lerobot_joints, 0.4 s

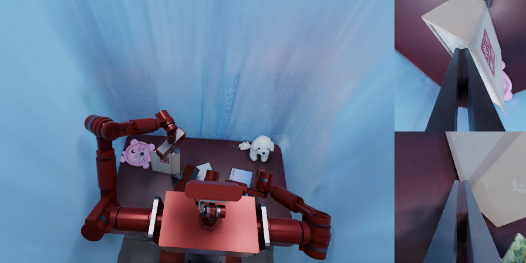R joints -51 109 11 -72 10 50 17, 328 200 24, 41 68 -61, 91 -38 20, 0. L joints -53 92 56 -95 37 -53 -105, 397 210 190, 15 13 -98, -81 59 -5, 0. Camera -140 38 1222, 55 3 -83, 7 -100 1
{"right_j1.pos": -51.4, "right_j2.pos": 108.8, "right_j3.pos": 10.9, "right_j4.pos": -72.1, "right_j5.pos": 10.0, "right_j6.pos": 49.8, "right_j7.pos": 17.1, "right_grip.pos": 0, "left_j1.pos": -52.6, "left_j2.pos": 91.6, "left_j3.pos": 56.4, "left_j4.pos": -95.3, "left_j5.pos": 37.4, "left_j6.pos": -53.3, "left_j7.pos": -105.0, "left_grip.pos": 0}

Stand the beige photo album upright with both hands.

{"right_j1.pos": -52.4, "right_j2.pos": 109.6, "right_j3.pos": 11.4, "right_j4.pos": -72.3, "right_j5.pos": 8.8, "right_j6.pos": 51.3, "right_j7.pos": 16.8, "right_grip.pos": 0, "left_j1.pos": -57.4, "left_j2.pos": 91.3, "left_j3.pos": 57.6, "left_j4.pos": -103.5, "left_j5.pos": 37.9, "left_j6.pos": -48.0, "left_j7.pos": -113.8, "left_grip.pos": 0}
